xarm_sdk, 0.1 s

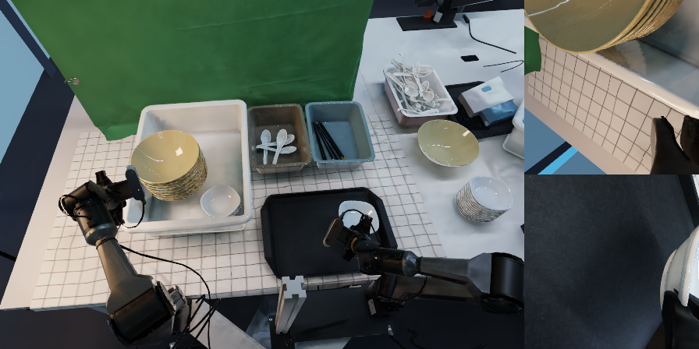R 182 -251 88, 61 -14 -78, 64 -49 59, 3. L 268 417 255, 50 12 -86, -81 -28 -51, 16. Camera -159 42 990, 54 -3 -84, -7 -100 -2
right.set_servo_cartesian([182.1, -251.0, 88.2, 142.6, -12.0, 61.7])
right.set_gripper_position(27)
left.set_servo_cartesian([268.1, 416.5, 254.5, -149.2, -2.4, -72.1])
left.set_gripper_position(133)

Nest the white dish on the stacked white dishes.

right.set_servo_cartesian([185.5, -256.5, 97.2, 140.9, -11.2, 61.0])
right.set_gripper_position(0)
left.set_servo_cartesian([268.0, 416.5, 254.3, -149.3, -2.5, -72.1])
left.set_gripper_position(136)
